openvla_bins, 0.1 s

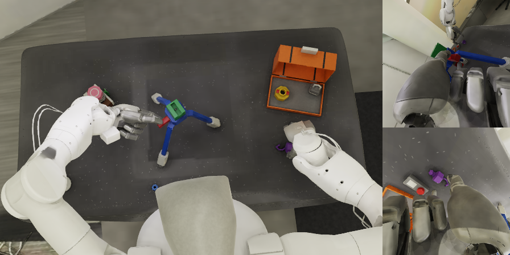R 332 59 1507, 14 39 91, -11 92 -38, 51, tips -53 -67 198, -50 -126 197, -23 -77 97, -4 -81 91, 15 -88 82. L -96 -14 1381, 95 30 -3, 2 4 100, 36, tips -45 76 198, -44 121 198, -21 75 100, -1 76 94, 18 83 84. Camera 1538, 0 -24 -97

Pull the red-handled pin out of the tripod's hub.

128 128 128 128 128 128 142 128 128 128 128 128 128 128 128 128 128 128 128 128 128 128 129 129 128 128 128 128 83 128 128 128 128 128 128 128 128 128 128 128 128 128 128 128
